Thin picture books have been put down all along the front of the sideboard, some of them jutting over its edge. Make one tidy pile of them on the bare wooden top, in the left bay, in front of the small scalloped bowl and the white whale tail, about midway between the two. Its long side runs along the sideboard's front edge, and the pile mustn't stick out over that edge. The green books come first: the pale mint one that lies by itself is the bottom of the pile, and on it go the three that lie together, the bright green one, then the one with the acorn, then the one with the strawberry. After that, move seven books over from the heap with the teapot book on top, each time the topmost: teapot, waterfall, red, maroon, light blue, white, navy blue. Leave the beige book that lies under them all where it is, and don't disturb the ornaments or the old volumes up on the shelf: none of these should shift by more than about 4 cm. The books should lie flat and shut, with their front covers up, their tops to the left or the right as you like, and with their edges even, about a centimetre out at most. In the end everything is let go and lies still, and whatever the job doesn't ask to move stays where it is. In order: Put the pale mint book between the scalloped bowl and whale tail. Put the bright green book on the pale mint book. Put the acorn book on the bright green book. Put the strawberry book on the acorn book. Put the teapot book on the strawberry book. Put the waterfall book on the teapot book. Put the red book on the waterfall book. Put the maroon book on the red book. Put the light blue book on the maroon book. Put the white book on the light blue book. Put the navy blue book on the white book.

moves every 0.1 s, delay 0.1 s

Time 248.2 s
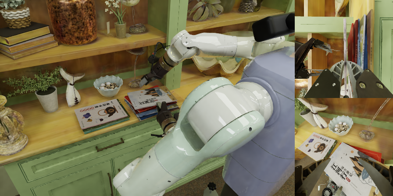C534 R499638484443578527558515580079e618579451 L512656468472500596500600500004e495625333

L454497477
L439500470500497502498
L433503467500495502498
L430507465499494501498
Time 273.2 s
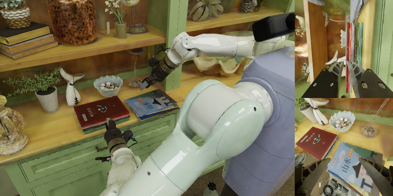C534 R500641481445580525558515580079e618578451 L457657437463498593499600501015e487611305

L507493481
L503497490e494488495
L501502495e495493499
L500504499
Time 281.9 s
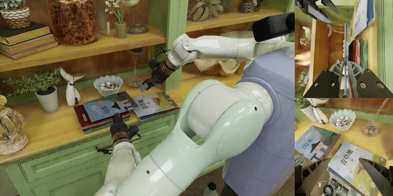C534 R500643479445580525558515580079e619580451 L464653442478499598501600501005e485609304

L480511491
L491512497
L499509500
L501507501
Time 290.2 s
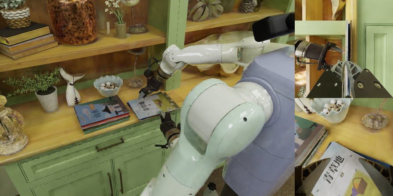C534 R497659490451584521558513580079e606580449 L517666462472500596500600500000e510633324

R509449471 L500492500
R512465464 L500491500
R510485472e517487503 L500493499
R504493487e507489502 L500495500
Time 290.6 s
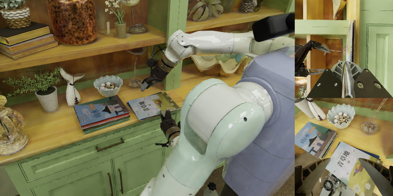C534 R501642479450584521558514580079e614574451 L517663462471500596501600500000e510633324

R502499498 L500498500
R502502499
R501501500
hold
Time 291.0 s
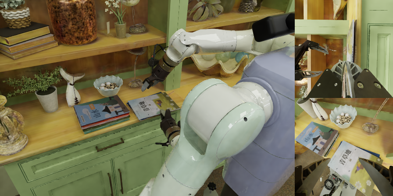C534 R502641477450584521557514581079e616572451 L517663463471500596501600500000e510633324

hold
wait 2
R497505507 L501500498
R494509515 L501500496
R489520528 L502501492500500500526
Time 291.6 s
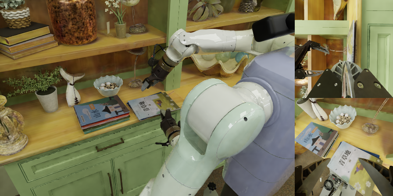C534 R501641480450584522557514581079e614572451 L517662462471500596500600500000e510633323

R485529536 L503502489500500500526
R486540537 L503506492500500500519
R488544534 L503510496
R493544521 L500510504
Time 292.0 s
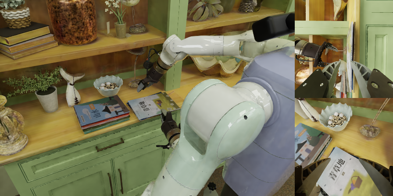C534 R495653493449583521557514581079e605576449 L518663459471499596500600501026e510633322

R497540513 L499506510
R499528503 L498501511
R501518499 L498500508
R502507493 L499501504
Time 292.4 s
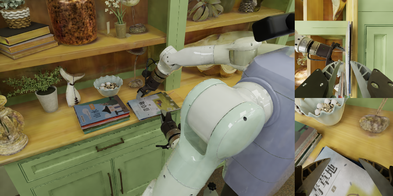C534 R494666498450584522558514581079e597582445 L518665462472500596500600500026e511633324

R503504488 L499501502
R504502485
R505501485
R504501485e511496505
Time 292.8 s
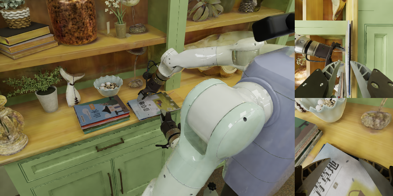C534 R495667495450584522558513581079e600582446 L518666462471500596500600500026e511634324

R504502485e509496504
R503501490
R502500495
R500485499 L500501500500500500474
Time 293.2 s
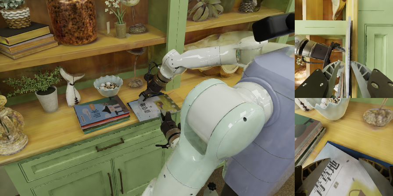C534 R496667490450584522558514581079e604581448 L518666462471500596500600500026e511634324

R500471501 L500502500500500500474
R505449486 L500498500500500500487
R512437468 L500495500
R513448457 L500492500e501500495
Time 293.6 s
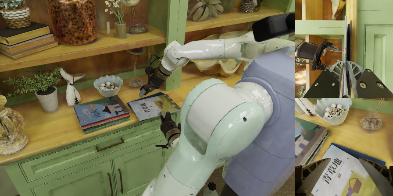C534 R499654487451584522559513580079e609576450 L518666462471500596501600500005e511634324

R512464458 L500490500e500500495
R509485472 L500490500
R503492487 L501492500
R501497497 L500495499
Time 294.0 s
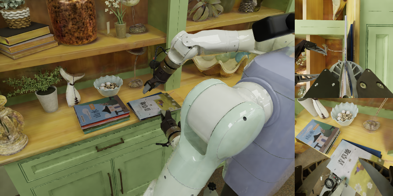C534 R504642474450584521557513581079e618571452 L518664463471501596501600500005e511634324

L500497499
L501497500
L501497500
L501498500
hold
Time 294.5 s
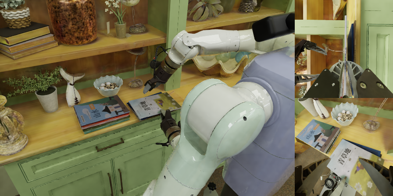C534 R504641473450584521557513581079e618570452 L517663463471500596501600500005e511633323

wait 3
L499491499
L498483499
L491472497
L484466496
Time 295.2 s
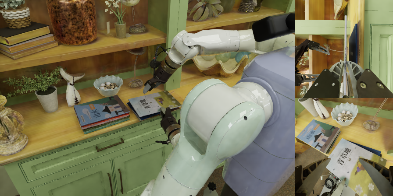C534 R504641473450584521557514581079e618570452 L517659462471501596501600500005e508632322

L464471490
L447481485501499501497
L432495478499497502497
L429499476499497501497
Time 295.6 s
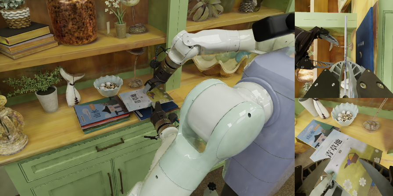C534 R504641473450584521557514581079e618570452 L503649458471500596501600501005e499626315

L428503474499496501497
L428504473500496502497
L430509472499496501497
L432510471499495501497e482476487
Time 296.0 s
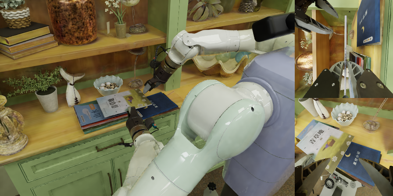C534 R504641473450584521557514581079e618570452 L476650448468499595501600501005e491617307

L447509476499496501497e486481493
L460509482499498502497
L478510491
L488514496
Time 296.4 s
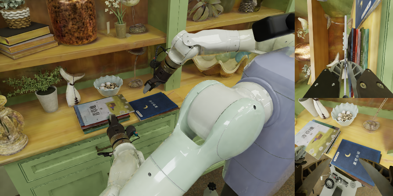C534 R504641473450584521557514581079e618570452 L458654440465500594500600500005e487611303

L497510500
L500506501
L499506500
L499507500
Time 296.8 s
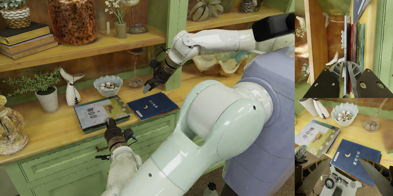C534 R504641473450584521557514581079e618570452 L457656439464499593499600501005e488612304

L503506491499499499519
L507506483499499499519
L507504481499500499514
L503502483
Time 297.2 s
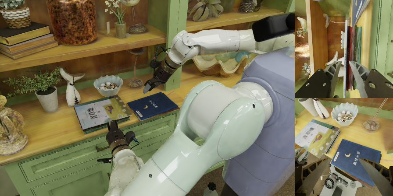C534 R504641473450584521557514581079e618570452 L459657436464499593500600501021e488611302

L500502490
L499503495
L494501506499499500478
L490501514499499500478
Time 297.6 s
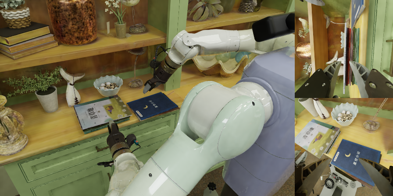C534 R504641473450584521557514581079e618570452 L460658433464500593500600500016e488610300

L488499519500499500490
L488500520
L491500515
L493501510
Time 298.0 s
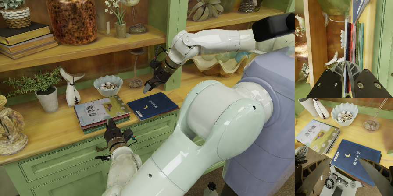C534 R504641473450584521557514581079e618570452 L456656440464500593500600500000e488612304

L498503501
L501503495
L508497483499500499526
L511490473499500500526
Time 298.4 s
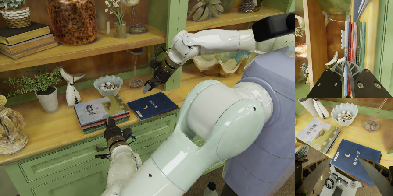C534 R504641473450584521557514581079e618570452 L456656440464499593500600501004e488612304

L510489475499500500519
L507492481
L502496491e493487496
L499500496e495493501
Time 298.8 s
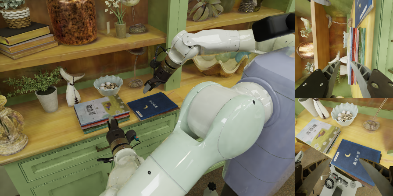C534 R504641473450584521557514581079e618570452 L460652432464500593500600500026e486606298

L499502499
L499502499
L499502500
L499502500
L499502500
L499501499
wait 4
L507502501
L514503502
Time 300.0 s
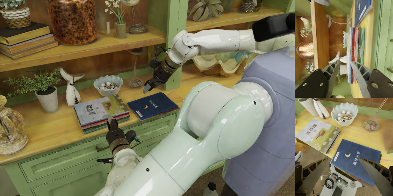C534 R504641473450584521557514581079e618570452 L460652431463500593500600500026e485605298

L533505506
L546507510501502499500
L560510517501503498500
L564511521501503499500
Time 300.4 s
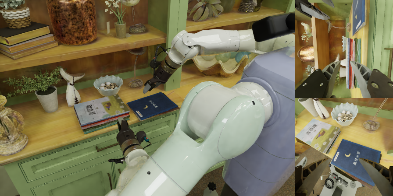C534 R504641473450584521557514581079e618570452 L473655434464500593499600499026e489610300

L569510526501504499500
L567510528501504498500
L565510530501503498500
L565510531501503499500e524528534
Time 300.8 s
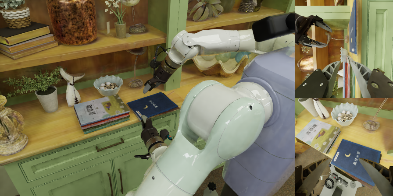C534 R504641473450584521557514581079e618570452 L498659443468500595499600499026e497621307

L559509529501503499500e523524533
L552507526
L536504518
L526502513
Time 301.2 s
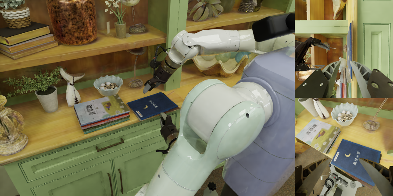C534 R504641473450584521557514581079e618570452 L519663453470500595500600500026e506630318

L511501507
L505500503
hold
hold
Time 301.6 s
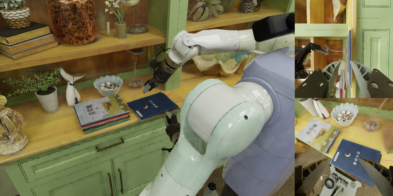C534 R504641473450584521557514581079e617571452 L523664455470500596500600500026e509632321

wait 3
R495505509 L500501502
R489510518 L499503503
R481522532 L496506507
R476530541 L493507511
R477540544 L492505514
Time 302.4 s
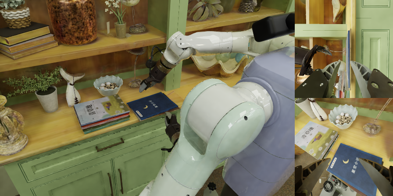C534 R497646482449583521557514581079e611573450 L522666457471500596500600500026e510633323

R478544541 L493503516e507504508
R486546528 L494502513e507503506
R493544518 L495501509
R499531507 L498501504
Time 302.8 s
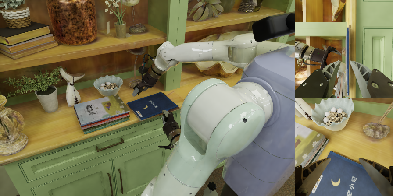C534 R489661496449584521557514581079e594579445 L520667462471500596500600500026e511634326

R502520501 L498499502
R503508495
R505504490
R509502483
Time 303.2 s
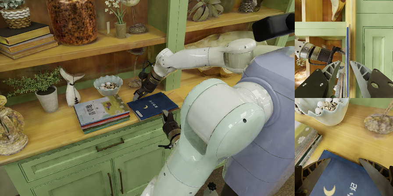C534 R490668496450584522558513581079e592583443 L520667463471500596500600500026e512634326

R512501479
R511501478
R509503478 Le504501496
R505502486 Le505502496
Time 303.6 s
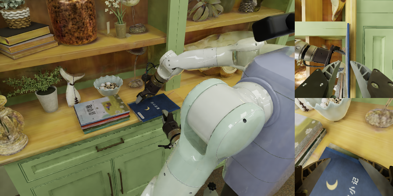C534 R494668490450584522558513580079e601582446 L520667463471500596500600500026e512634326

R503501493
R501486498 L502501500500500500474
R500471501 L501502500500501500474
R503445493 L501499500500501500487
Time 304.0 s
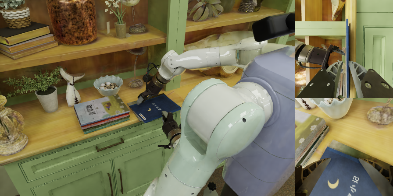C534 R495667487451584521558513581079e603582447 L519667463471500596500600500014e513634326

R510429482 L500495499
R514441471 L499492499
R517462465 L500490500
R514485474 L500491500
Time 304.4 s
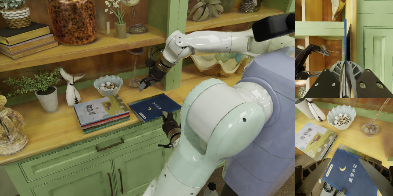C534 R500643480450584522558514580079e612572451 L520666463471501596501600499004e512634325

R505493488 L500493500
R501498498 L500495501e504501497
L500497501e505502498
L499497500
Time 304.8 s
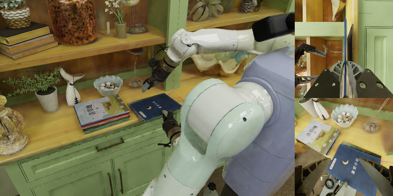C534 R502640475450584521557514581079e617571452 L520665463471501596500600499004e512634325

L500497500
L500497501
hold
hold
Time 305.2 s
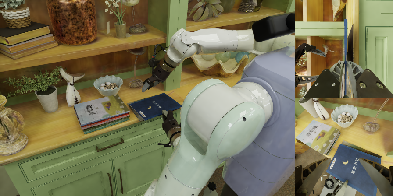C534 R502640475450584521557514581079e617571452 L520664463471500596500600500004e512634324

hold
hold
L499492500
L497484499
L484470496
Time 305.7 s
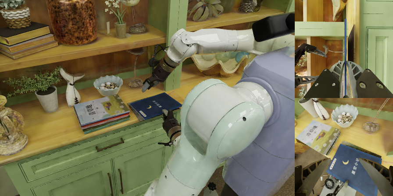C534 R502640475450584521557514581079e617571452 L520662463471501596501600500004e511633324

L472463493
L451465487
L438474482
L429487477500500502497
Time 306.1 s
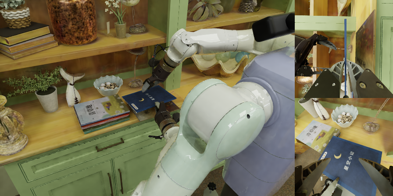C534 R502640475450584521557514581079e617571452 L507650460472500596501600500004e501628318

L429493475500501502497
L428501473499501502497
L428504472499501502497
L430510471498501502497
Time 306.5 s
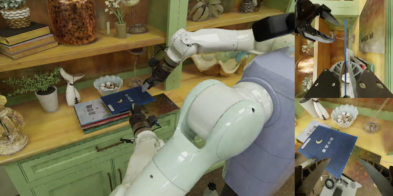C534 R502640475450584521557514581079e617571452 L481647451475499597501600501004e490616307

L433511471499501502497e480470490
L446511476e485478496
L459511482499500502497
L480512491
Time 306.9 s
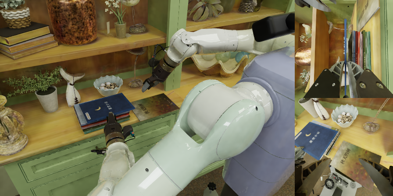C534 R502640475450584521557514581079e617571452 L459651441477499597500600501004e484607303

L490514496
L499510500
L500506500
L499506499
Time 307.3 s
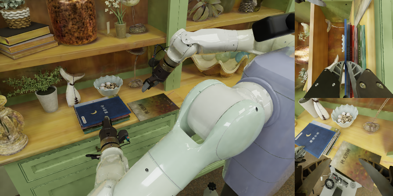C534 R502640475450584521557514581079e617571452 L455655439477499597500600501004e484607304

L499507499
L504506492499500499519
L509505484499500499519
L511503482499500500514
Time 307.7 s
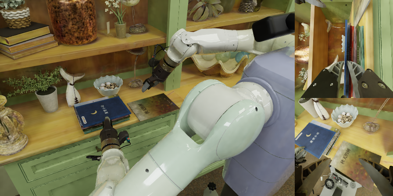C534 R502640475450584521557514581079e617571452 L457656438477499597500600501014e484608304

L510502484
L505502491
L501502496
L495501506499500500479
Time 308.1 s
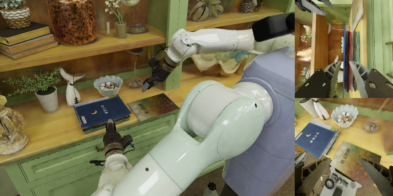C534 R502640475450584521557514581079e617571452 L460656433477499597500600501022e484605301

L491500513499500500479
L488498519500499500491
L488499520
L491499516
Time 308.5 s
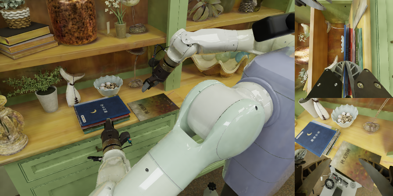C534 R502640475450584521557514581079e617571452 L457656439477500597500600500000e484607303

L494500510
L499501501
L502502494
L508496482499500500526
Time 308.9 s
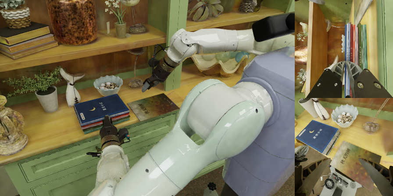C534 R502640475450584521557514581079e617571452 L456655442477499597500600501000e484608305

L511490473499500500526
L511489475499500500519
L508491481
L503495490
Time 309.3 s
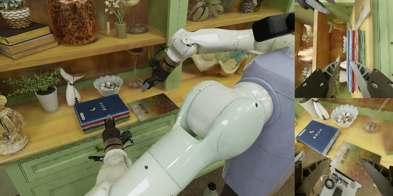C534 R502640475450584521557514581079e617571452 L460651434477500597500600500026e483602300

L500499496
L499501499
hold
L498501499
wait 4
R504499495 L501499497500500500540
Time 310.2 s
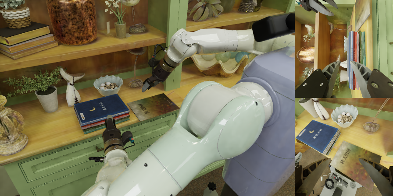C534 R502640475450584521557514581079e617571452 L460650432477500597500600500026e482599298

R507497491 L502497494500500500540
R514494480 L505492488500501500538
R519491472 L506489483500501500519
R526489461 L508486476500500501508
